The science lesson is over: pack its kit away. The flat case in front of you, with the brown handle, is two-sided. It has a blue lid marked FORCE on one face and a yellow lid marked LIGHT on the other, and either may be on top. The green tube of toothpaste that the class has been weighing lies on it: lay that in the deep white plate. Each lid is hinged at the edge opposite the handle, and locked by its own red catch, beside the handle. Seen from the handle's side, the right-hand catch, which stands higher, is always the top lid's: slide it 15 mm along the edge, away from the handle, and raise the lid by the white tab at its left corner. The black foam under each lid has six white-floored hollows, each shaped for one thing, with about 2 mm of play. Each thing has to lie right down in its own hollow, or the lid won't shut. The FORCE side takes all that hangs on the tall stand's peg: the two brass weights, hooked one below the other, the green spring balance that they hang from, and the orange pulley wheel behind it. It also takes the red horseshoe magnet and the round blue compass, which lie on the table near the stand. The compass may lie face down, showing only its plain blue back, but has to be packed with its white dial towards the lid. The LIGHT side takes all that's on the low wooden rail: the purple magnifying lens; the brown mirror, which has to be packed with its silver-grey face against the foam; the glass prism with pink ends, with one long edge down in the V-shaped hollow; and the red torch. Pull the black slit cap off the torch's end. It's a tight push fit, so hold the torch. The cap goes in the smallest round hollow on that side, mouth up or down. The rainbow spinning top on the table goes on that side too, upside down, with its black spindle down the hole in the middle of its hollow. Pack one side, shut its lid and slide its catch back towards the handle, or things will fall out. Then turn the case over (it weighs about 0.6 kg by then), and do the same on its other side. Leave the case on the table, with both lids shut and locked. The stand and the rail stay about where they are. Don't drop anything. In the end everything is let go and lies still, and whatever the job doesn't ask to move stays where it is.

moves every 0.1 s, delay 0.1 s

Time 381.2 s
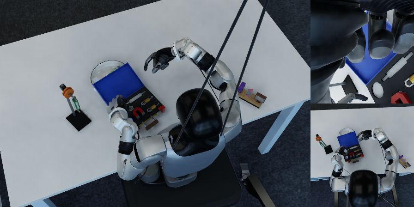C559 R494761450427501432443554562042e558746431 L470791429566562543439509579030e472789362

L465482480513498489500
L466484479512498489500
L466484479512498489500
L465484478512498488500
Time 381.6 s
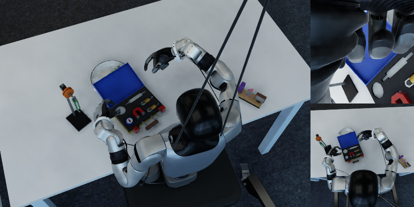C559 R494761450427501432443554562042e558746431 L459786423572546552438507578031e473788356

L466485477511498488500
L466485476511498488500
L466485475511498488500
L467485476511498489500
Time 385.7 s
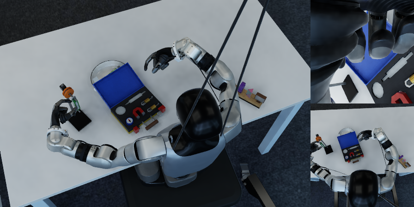C559 R494761450427501432443554562043e558746431 L421774419577499564436504577031e455774367

L506501505
L504501503
L502501501
L501501501499500500467
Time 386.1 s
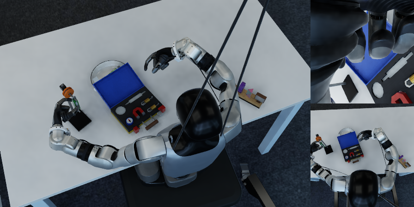C559 R494761450427501432443554562043e558746431 L423774421577499564436504577031e456775367

L500501501499500500467
L500502501499500500488
L500502501499500500488
L500502501499500500488
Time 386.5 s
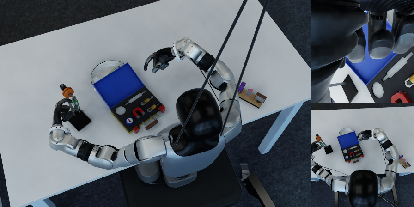C559 R494761450427501432443554562043e558746431 L423774421577499564436504577015e456776367

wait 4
L500499499
L500498499
hold
hold
hold
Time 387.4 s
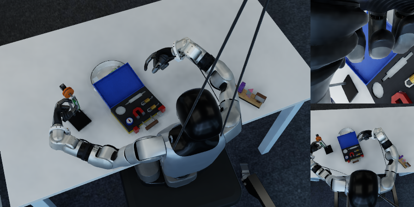C559 R494761450427501432443554562043e558746431 L423774421577499564436505577015e456775367

hold
hold
L501498499
L501496499
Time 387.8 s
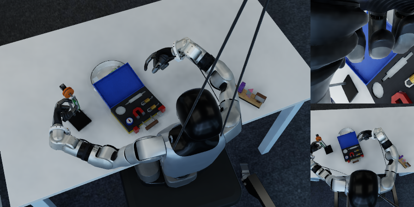C559 R494761450427501432443554562043e558746431 L423774421577500564436505577015e456776367

L502496497
L503497496
L507497493
L509496491
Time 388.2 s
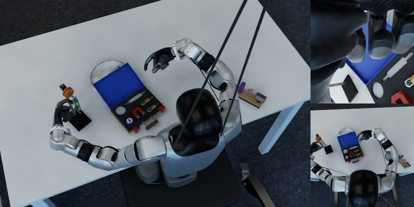C559 R494761450427501432443554562043e558746431 L424774420577501564436506577015e457776366

L507496492
L506496493
L505497494
L506497494
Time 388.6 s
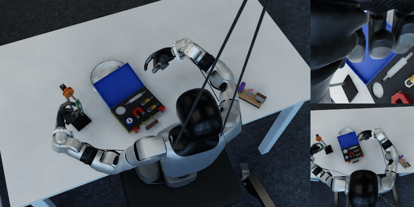C559 R494761450427501432443554562043e558746431 L427774417577501564436506577015e459779363

L505496494
L505496493
L504497493
L502497495
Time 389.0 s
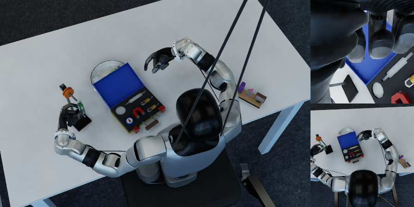C559 R494761450427501432443554562043e558746431 L429774415577501564436506577015e461780361

L500497498
L499498499
L499498499
L499498499
L499498499
L499498499
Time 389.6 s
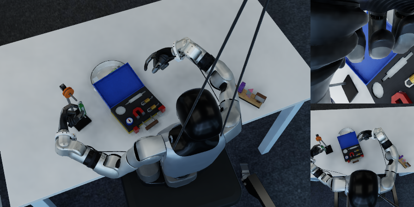C559 R494761450427501432443554562043e558746431 L430773414577501564436506577015e461781361

hold
hold
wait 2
R506502503501498505500 L514501495
R511504507502495511500 L529502490
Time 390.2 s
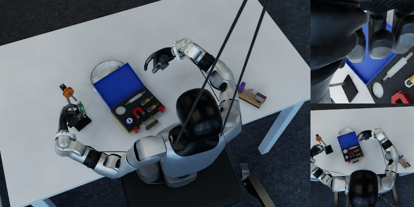C559 R495761450427501432443554562043e558746431 L430773414577500564436505577015e462782360

R512505507502495512500 L532500489499500501490
R512504508503494513500 L531501501497501503490
R513504509504494513500 L531506512494502504490
R513504509504494512500 L529512515493503504490
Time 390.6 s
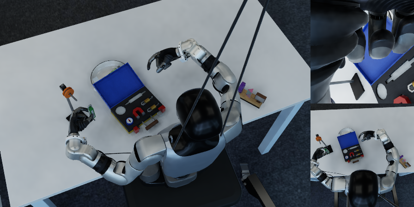C559 R498763452432493427432544559043e561750431 L440774412577501564436506577015e469786356

R513504508503494512500 L527514520491503506490
R513505507503494512500 L526516524489503507490
R513506507503494512500 L527518527488504508490
R509504505502496508500 L528519528487504511490
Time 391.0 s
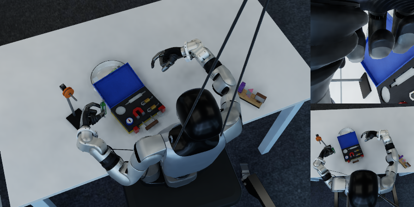C559 R503765455439487422423531556043e561754430 L450778419579512560438510578015e472788357

R504503502501498504500 L528519529486505514490
R502502500 L521515521490504511490
R501502499 L518513519490503514490
R500502499 L519514520489503516490
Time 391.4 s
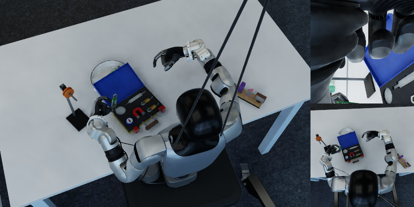C559 R504765456441485421420526554043e560755430 L458783427579531553441512580015e471788361

R500502499 L521514522487503520490
L520515521487503521490
L518514518488502521490
L516514517488502521490
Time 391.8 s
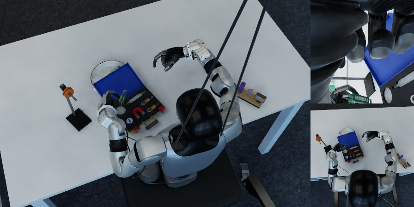C559 R504766456442485420420526554043e560755430 L465788434572554544442510581015e468786366

L515512516488502521490
L514513516488502522490
L513513514488501522490
L511512514488500523490
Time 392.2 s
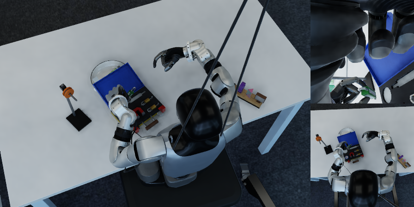C559 R504766456442485420420526554043e560755430 L471791440557575533444507583015e466783374

L511511513489500523490
L510511513489500523490
L511511513489500523490
L509510514490500523490
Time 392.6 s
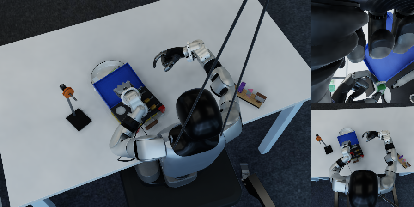C559 R504766456442485420420527554043e560755430 L476795445537591520445504583015e467779385

L507510513491497523490
L504511512491495522490
L499511510494492519490
L495510507496491516490
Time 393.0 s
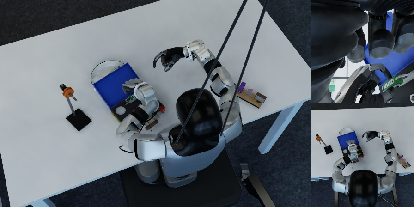C559 R504766456442485420420526554043e560755430 L480799448514599508443501582015e473777394

L494507506498491513490
L495502506500494510490
L496501505501496507490
L497501504502497505490
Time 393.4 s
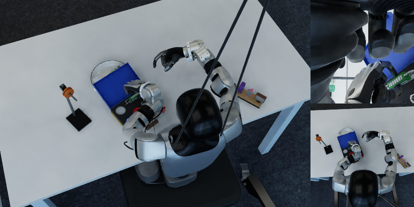C559 R504766456442485420420526554043e560755430 L479804449502600504436498577015e478777397

L499502505502498505490
L499503504502498505490
L499502504501499504490
L499499503501499503490
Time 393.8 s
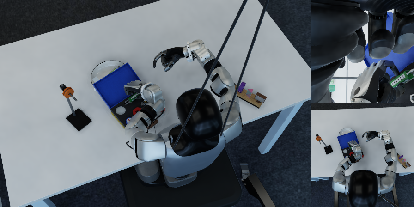C559 R504766456442485420420526554043e560755430 L478806450498600504434496575015e481777397

L499497503
L500496503
L500495503
L500495503
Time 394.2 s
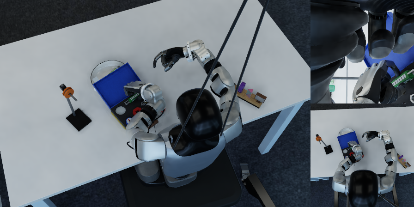C559 R504766456442485420420526554043e560755430 L478806450498600503433496574015e481777397

L500495503
L500497503
L500498502
hold
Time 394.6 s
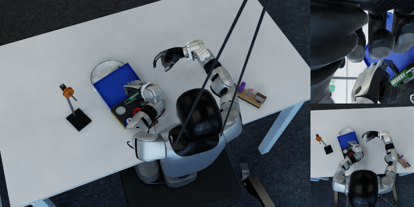C559 R504766456442485420420526554043e560755430 L478805450496600505433494574015e481777397

hold
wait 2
L501501499500502500490
L501503498500503500490
L502505498
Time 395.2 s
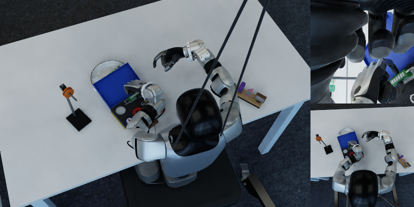C559 R504766456442485420420526554043e560755430 L478805451496600505434493575015e481777397

L502507498
L502507498
L501507498
L500507497
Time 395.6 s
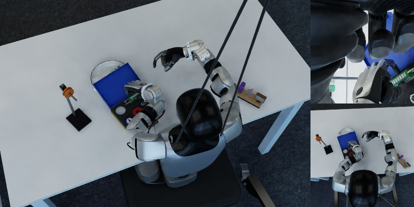C559 R504766456442485420420526554043e560755430 L478806451496600506435492576015e481778397

L501507498
L501506498
L501505498
L500504497
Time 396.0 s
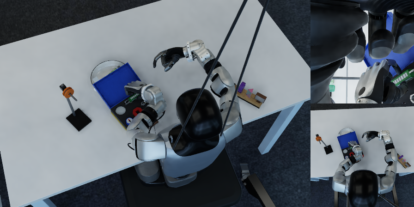C559 R504766456442485420420526554043e560755430 L478807451496600506436492576015e482778396

L501504498
L501503498
L500502498
L500502499
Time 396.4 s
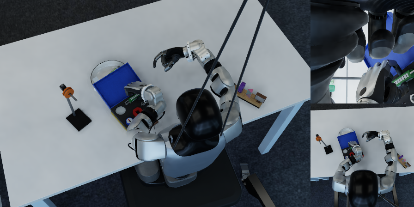C559 R504766456442485420420526554043e560755430 L478808450496600506435493576015e482779396

hold
hold
hold
L500499500500500500515
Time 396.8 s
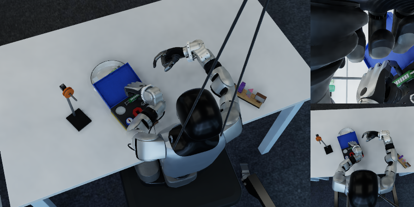C559 R504766456442485420420526554043e560755430 L478808450496600505435494576015e482779396

L500498500500500500515
L501498500500500500512
L501498500
hold
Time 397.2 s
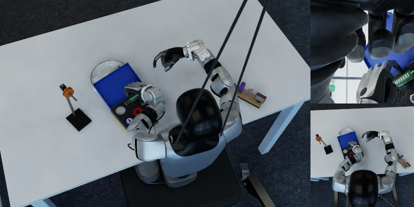C559 R504766456442485420420526554043e560755430 L478808450497600505435494576023e482779396

hold
L500498501
hold
hold
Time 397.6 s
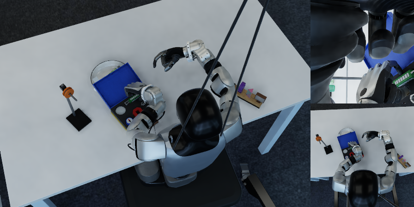C559 R504766456442485420420526554043e560755430 L478808450497600505435494576023e482779396

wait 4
L500495500
L500491500
L501487500
L501487499501502499500
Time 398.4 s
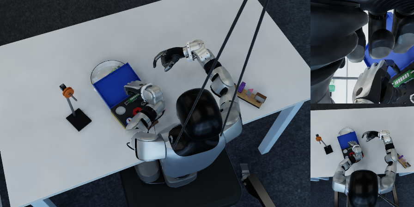C559 R504766456442485420420526554043e560755430 L478805450496600505435494576023e480778396

L502485497502506495500
L504483496503510491500
L501482492505513491500
L496482489506513493500
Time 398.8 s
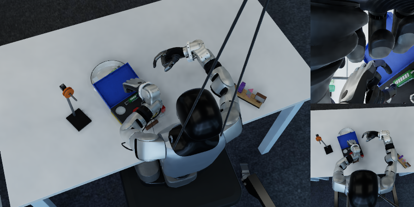C559 R504766456442485420420526554043e560755430 L478800449501600509441493580023e475776395

L486480485510512502500
L481479483513511507500
L475478481515509512500
L474476481516509513500e471490465
